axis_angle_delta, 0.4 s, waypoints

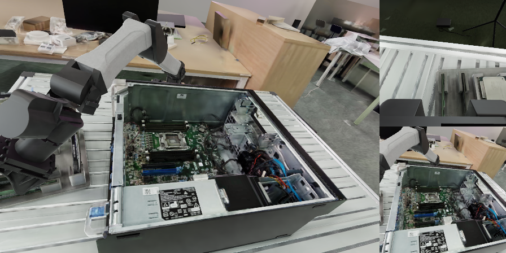R 616 -99 33, 54 -48 -69, -73 -68 -9, 16. Camera 764 221 464, -77 -10 -62, -29 93 22

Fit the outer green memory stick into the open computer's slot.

position: 0.0 0.1 0.3; rotation: 0.97 0.24 0.09 0.4; gripper: 0.0
